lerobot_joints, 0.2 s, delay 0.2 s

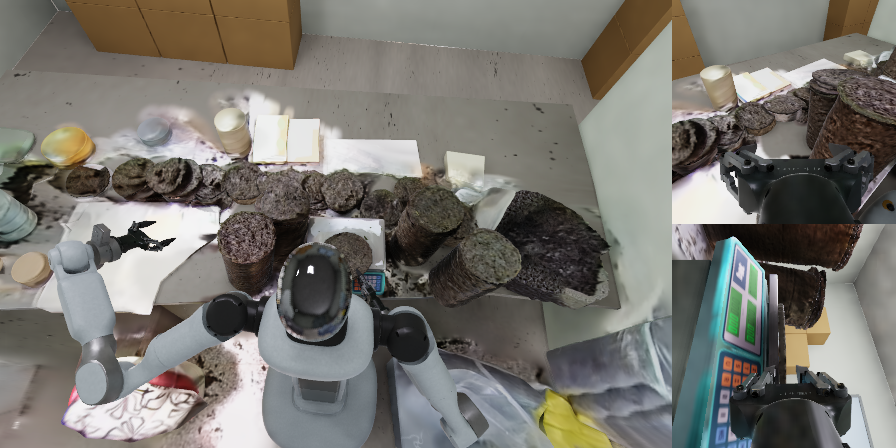R joints -106 54 9 104 -79 3 36, 303 -105 200, 82 57 1, 0 -1 100, 30. L joints 136 -39 -112 -92 -39 23 77, 299 573 426, 68 -42 -60, -51 -86 1, 102. Camera -192 -43 1540, 46 3 -89, 11 -99 2
{"right_j1.pos": -106.3, "right_j2.pos": 53.7, "right_j3.pos": 9.0, "right_j4.pos": 103.8, "right_j5.pos": -79.4, "right_j6.pos": 3.0, "right_j7.pos": 36.4, "right_grip.pos": 29, "left_j1.pos": 136.2, "left_j2.pos": -39.3, "left_j3.pos": -112.4, "left_j4.pos": -92.3, "left_j5.pos": -39.1, "left_j6.pos": 23.0, "left_j7.pos": 77.1, "left_grip.pos": 100}

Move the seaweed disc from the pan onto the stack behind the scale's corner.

{"right_j1.pos": -101.6, "right_j2.pos": 45.9, "right_j3.pos": -0.6, "right_j4.pos": 103.9, "right_j5.pos": -72.7, "right_j6.pos": -4.9, "right_j7.pos": 38.3, "right_grip.pos": 30, "left_j1.pos": 136.2, "left_j2.pos": -39.3, "left_j3.pos": -112.4, "left_j4.pos": -92.3, "left_j5.pos": -39.1, "left_j6.pos": 23.0, "left_j7.pos": 77.1, "left_grip.pos": 100}
